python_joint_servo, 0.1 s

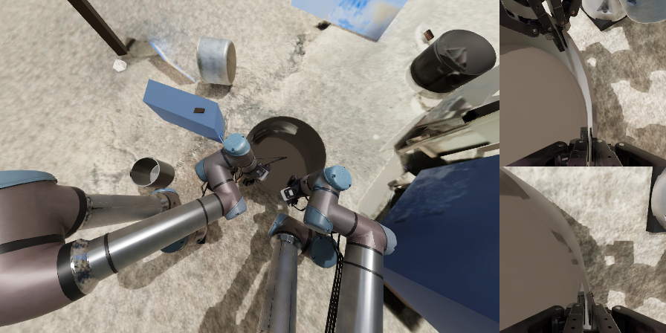R joints 67 -130 145 -95 -76 -109, 221 -175 131, -7 31 -95, -99 7 9, 6. L joints 32 -93 128 -130 -108 -114, 269 -32 136, -20 -24 -95, -82 57 3, 4. Camera 152 -31 837, 25 5 -97, 6 -100 -4
right.servo_j([1.176, -2.270, 2.537, -1.650, -1.318, -1.898])
right.gripper.move(0.006)
left.servo_j([0.553, -1.626, 2.231, -2.277, -1.877, -1.984])
left.gripper.move(0.004)

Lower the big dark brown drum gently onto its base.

right.servo_j([1.185, -2.276, 2.546, -1.664, -1.319, -1.889])
right.gripper.move(0.000)
left.servo_j([0.550, -1.628, 2.243, -2.300, -1.873, -1.988])
left.gripper.move(0.000)
